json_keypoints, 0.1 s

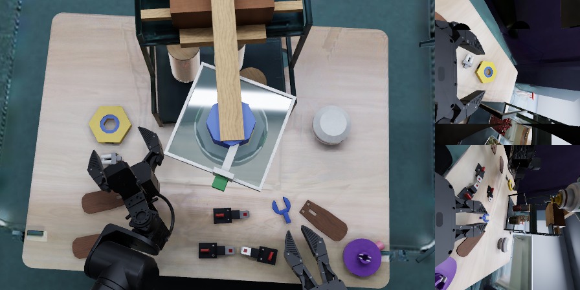R 218 -113 48, 86 38 -34, 40 -92 0, 27. L 404 288 46, 74 44 -51, 52 -85 1, 103. Camera 167 53 1206, 20 1 -98, 6 -100 0
{"right": {"points": [114.4, -158.9, 88.2, 208.3, -91.7, 47.9, 227.2, -134.7, 47.7]}, "left": {"points": [316.0, 234.4, 107.6, 436.8, 235.2, 47.4, 372.0, 340.3, 45.5]}}

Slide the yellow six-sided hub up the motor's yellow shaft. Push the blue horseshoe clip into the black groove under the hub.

{"right": {"points": [114.3, -158.9, 88.2, 208.4, -92.2, 48.0, 226.9, -134.1, 47.9]}, "left": {"points": [318.6, 237.3, 106.5, 439.4, 238.6, 46.6, 374.9, 343.4, 45.2]}}
